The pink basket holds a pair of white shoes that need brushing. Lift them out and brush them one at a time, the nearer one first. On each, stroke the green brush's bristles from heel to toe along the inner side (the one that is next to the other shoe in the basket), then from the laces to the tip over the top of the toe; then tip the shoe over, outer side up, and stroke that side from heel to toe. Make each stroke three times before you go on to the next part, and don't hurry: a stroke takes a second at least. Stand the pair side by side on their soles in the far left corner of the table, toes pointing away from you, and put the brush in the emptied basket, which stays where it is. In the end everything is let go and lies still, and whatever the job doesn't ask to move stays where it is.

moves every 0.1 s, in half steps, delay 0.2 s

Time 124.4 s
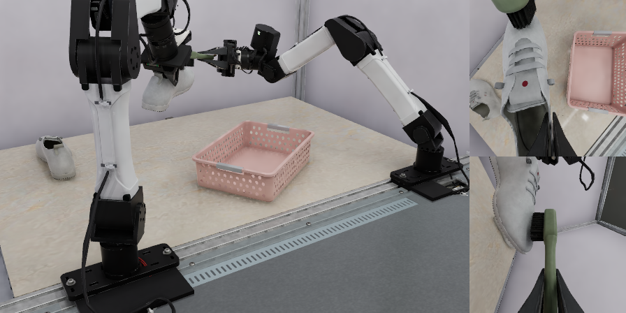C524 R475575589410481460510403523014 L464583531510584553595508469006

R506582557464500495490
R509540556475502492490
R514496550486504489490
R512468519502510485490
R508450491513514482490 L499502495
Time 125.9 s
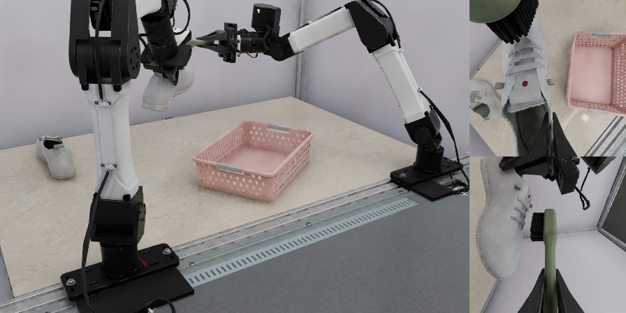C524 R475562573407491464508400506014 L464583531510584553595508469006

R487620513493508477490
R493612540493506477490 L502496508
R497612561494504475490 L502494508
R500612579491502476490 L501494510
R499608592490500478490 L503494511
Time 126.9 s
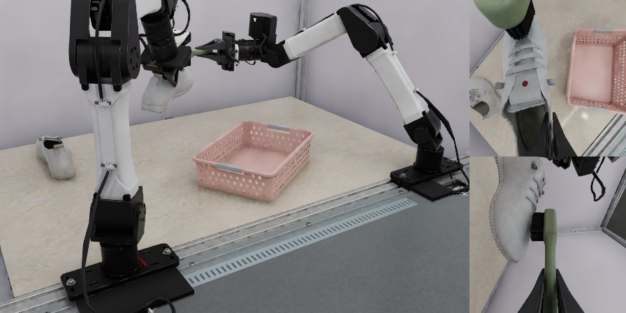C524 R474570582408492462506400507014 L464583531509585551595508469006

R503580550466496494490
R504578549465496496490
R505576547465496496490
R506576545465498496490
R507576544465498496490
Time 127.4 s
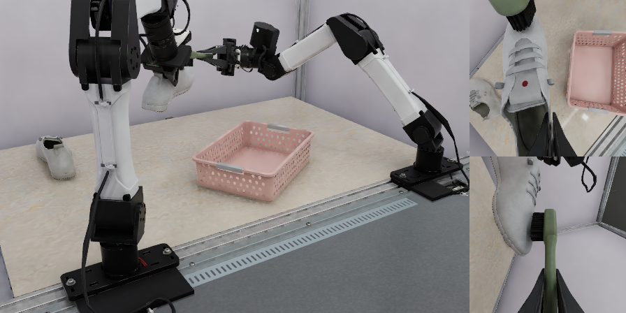C524 R475574587410483460509403520014 L464583531509585552595508469006

R505578550465498496490
R504580556464500495490
R508548553473502491490
R511514548483504490490
R513482533494508487490
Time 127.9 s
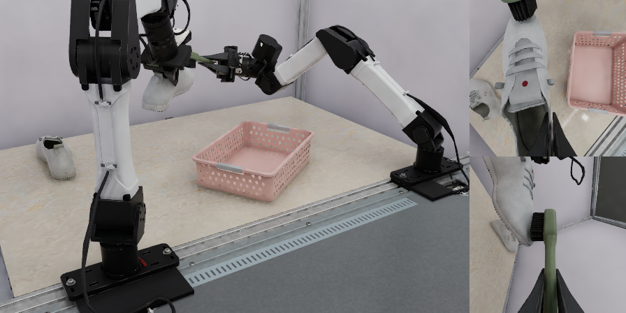C524 R476579593412474460512407534014 L464583531510585553595508469006

R512458519503510488490
R509462512503510488490
R510474511501508491490
R504512514497506489490
R498548520490506485490
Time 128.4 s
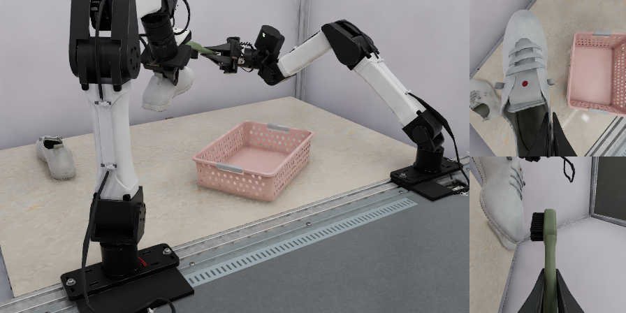C524 R478570595411475461512406532014 L464582532510584553595508470006

R495558520489506484490 L500502496
R497554521489506484490 L500504496
R498546520489504487490 L500504496
R499532518493504491490 L499504497
R499518513497504498490 L499504497
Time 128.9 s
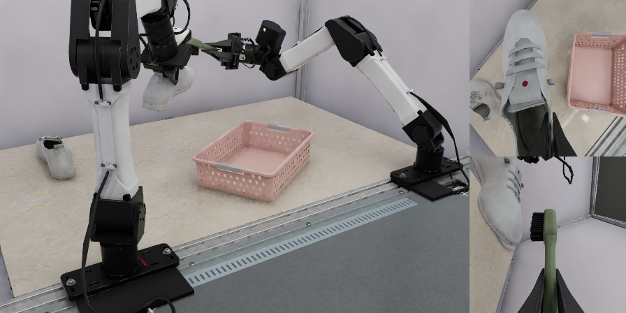C524 R478571595410478462509406532014 L464582532510584553595508470006

R498514508 L499502497
R498512503 L499504497
R496510502
R496508502
R496506502
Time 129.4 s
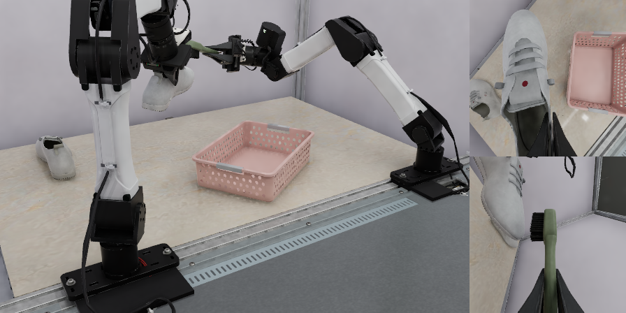C524 R478573597409479463507406534014 L464582531510584553595508469006

hold
hold
R502492497
R502492497
R500494496
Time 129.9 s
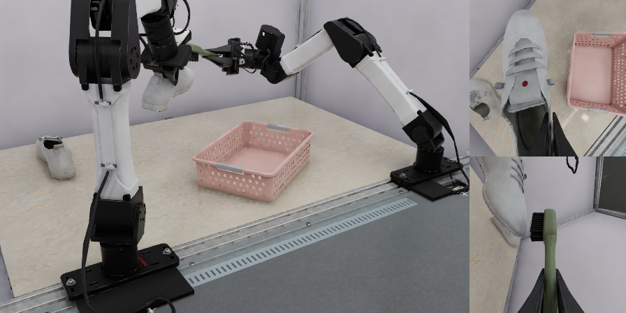C524 R478575597409480464507407535014 L464582531510584553595508469006

R499496497
R499496497
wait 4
R502494492504498498490 L495510504504504516495
R503490483508496495490 L492520509509506531495
R504488474512494491490 L490528517516510544495
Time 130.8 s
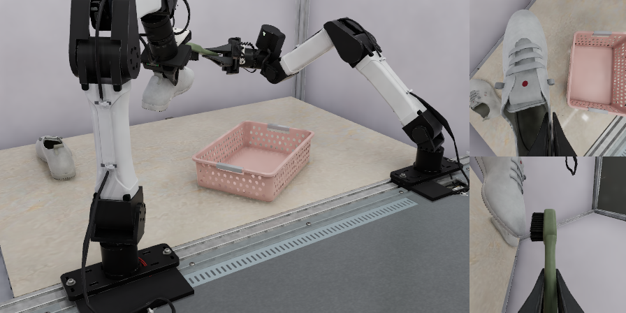C524 R478574597409479464508406534014 L464582531509584553595508469006

R502484464515492490490 L489532523521512552495
R503476455521490489490 L484518530527512553495
R501462443524488491490 L482504538533510554495
R500452437527488493490 L487498541536510554495
R498446436529488494490 L494500541537510555495
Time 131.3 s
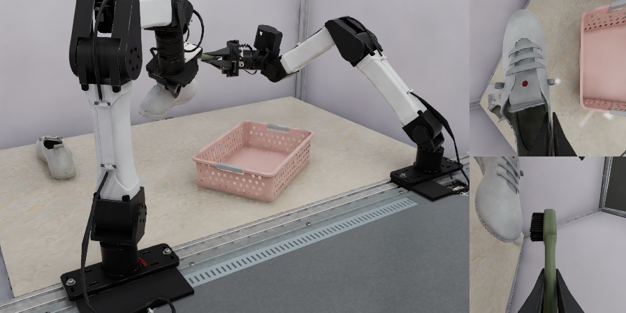C524 R477577596408486464503405531014 L463591533494583556587532462006

R498444441529490494490 L501504542535512555495
R495440446531492495490 L503506541535512555495
R496440449531496495490 L504508544532512556495
R496442451534498494490 L505514547532510556495
R499448451532498493490 L505512547532508556495
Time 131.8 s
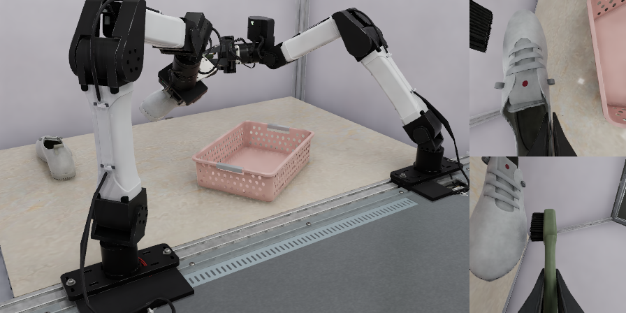C524 R474575587409497459495402519014 L465596537479570568567561458006

R499450451532496493490 L506514545532508556495
R503452451531494495490 L503506539534508557495
R507454448530494497490 L500494535536508554495
R512456449528492496490 L498488531537506552495
R514454448527492497490 L497488528536504549495
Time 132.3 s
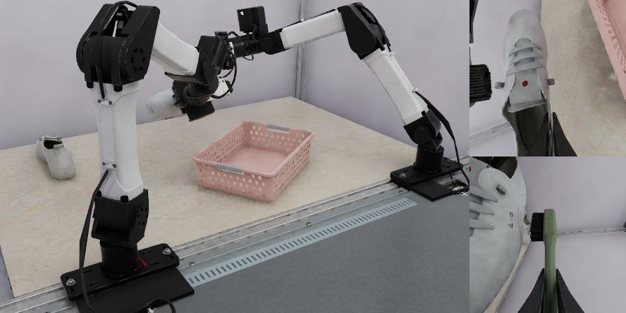C524 R471574580409510460487401505014 L467602543469552579538584460006

R505462447524490495490 L494500518527502541495
R498472445521490496490 L493512508518500532495
R485472438518488497490 L493512500512498519495
R476480435515488497490 L494510499508496510495
R480484447511490497490 L495506497507494504495
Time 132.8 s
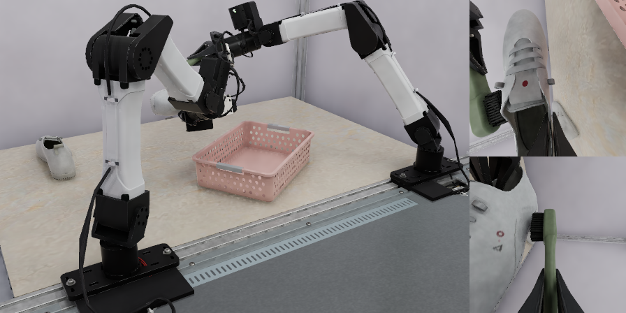C524 R469575573411521460480402493014 L466604547464534587511594467006

R481494454508490498490 L495506497506494501495
R485506463505490496490 L496508495506494501495
R484502465505490499490 L496508495505494499495
R489496468504490500490 L496510495505494499495
R491490464503488502490 L496510495504494500495
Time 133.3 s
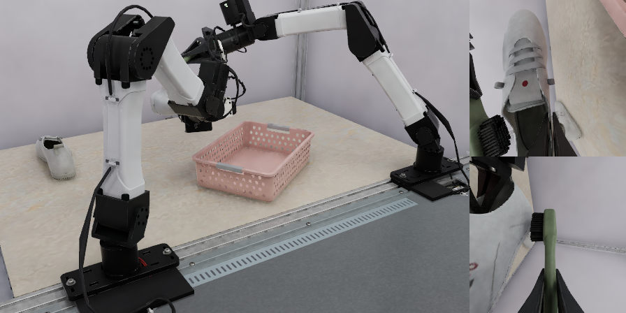C524 R465572565412525459479403487014 L466604547463532587508595469006

R492486467503488502490 L496510495503494499495
R492486470505488503490 L497504498
R492490470503490502490
R492492470503490502490 L497496501
R494492471502490504490
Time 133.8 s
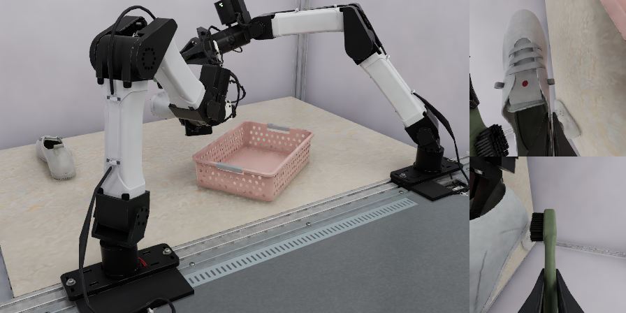C524 R462572561413525458479403485014 L466606546461531587508595470006

R495492476502490504490
R500492481502490504490
R499492486502490504490
R501490487502490504490
R501490487502490504490
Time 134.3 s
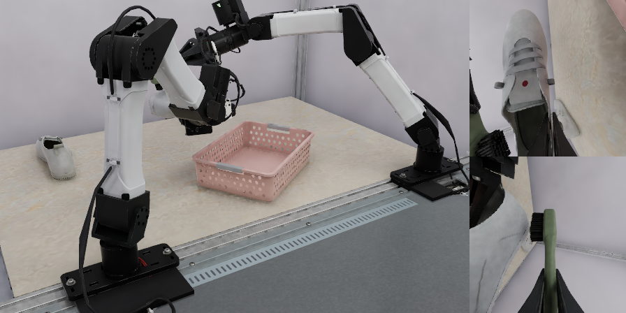C524 R461572559413526458479404484014 L466605546461530587509595471006

R502490485501490503490
R504490486501492503490
R504494486499492502490
R504498486499494502490
R503498490
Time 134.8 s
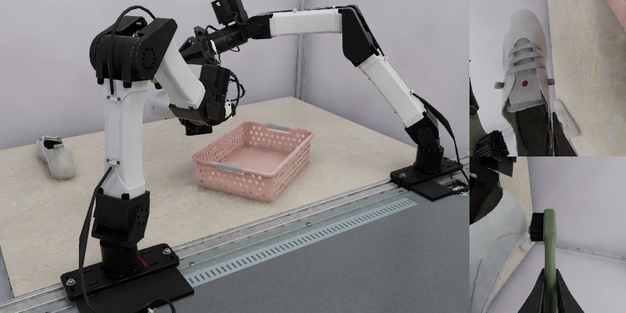C524 R461571558413525457480404483014 L466605546461530587509595471006

R501498494
hold
hold
hold
hold
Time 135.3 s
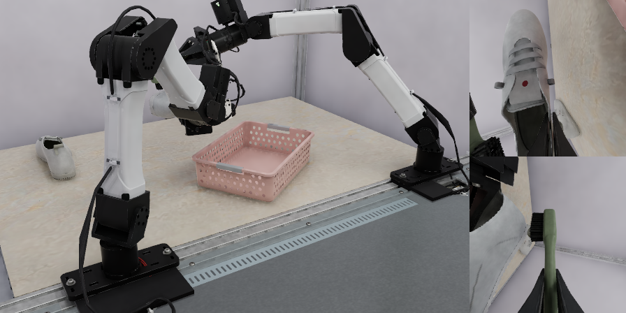C524 R461571557415525454481403483014 L466605546461530587509595471006

R507524520
R513548538
R517564550501502503490
R534530569503504511490
R549506587503510515490 L499494502
R557496596502514513490 L495486501506496501495
R564502608503516506490 L490484501508492502495
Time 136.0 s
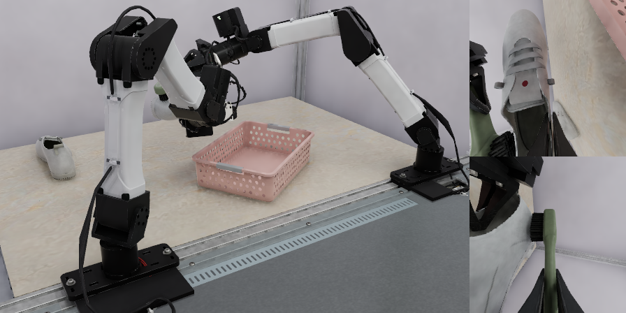C524 R463579558416521450485402484014 L467607546464533587509594468006

R564510608503518502490 L488484500508492502495
R562520595505514499490 L490486501507494500495
R564518589503514495490 L495486501507496500495
R564516589501514491490 L496488502506498497495
R563516586500516488490 L499490502506498497495
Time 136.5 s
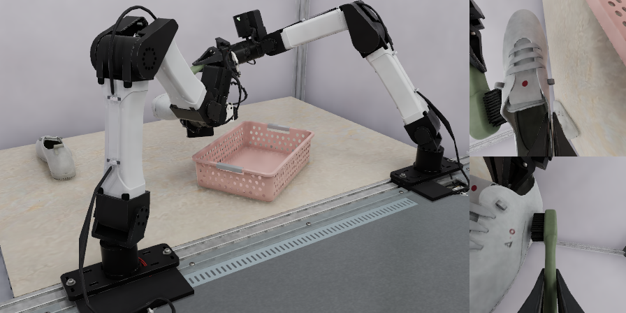C524 R474579573413516453490402484015 L467607546462532587508594468006

R563514593491518492490 L501492503
R563516598484520495490 L501494503
R558516595479520499490 L502496501
R553534594473520498490 L502496501
R550550592468520495490 L502496501
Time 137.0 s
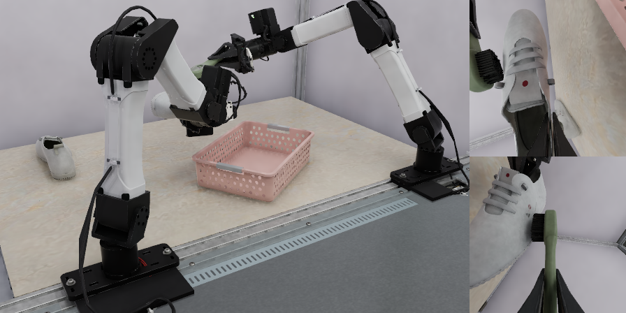C524 R484578586411513456492401487015 L466606546461531587507595470006

R542560583468518495490 L503496502
R544570579466516494490 L503498502
R545582578467514492490 L506500501
R547588574466512491490 L506502501
R540532566476512490490 L505500503
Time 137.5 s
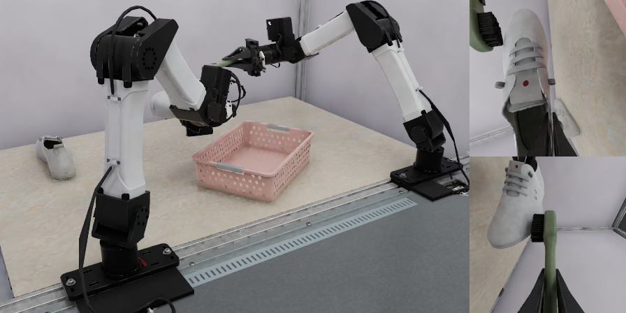C524 R494583599409504459495400502014 L466606546460530587508595471006

R534474553485512494490 L505498503
R511422521494512494490 L505496503
R494382494499510495490 L506500501
R469362458509508496490 L504502500
R450360431520506498490 L503508499494504503495
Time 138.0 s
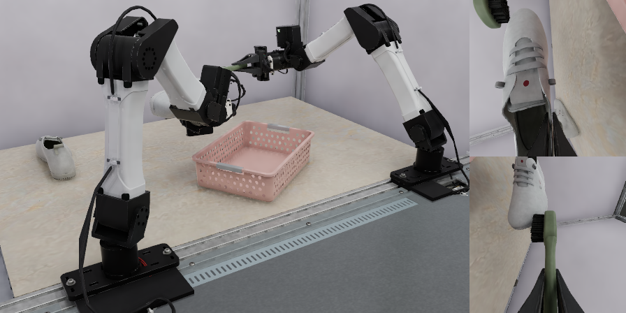C524 R499586607408503462491401512014 L466605546460529587510596473006

R441400414521504496490 L504510498492504505495
R442446417517504491490 L502510497492504505495
R449480437512506488490 L502508497492502505495
R451504453510508487490 L499508497492502505495
R451510457510508487490 L499508497492502505495
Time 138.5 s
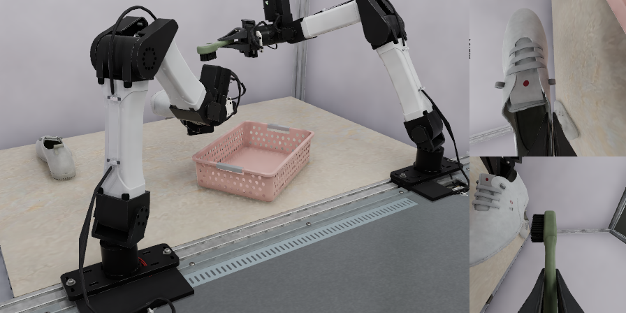C524 R487567589410508457491400500014 L467605547462529588511596474006

R448524458509506485490
R456526469506506485490
R451530464506504485490 L499496502
R451534462507506483490 L499494502
R445530451510504483490 L501494503
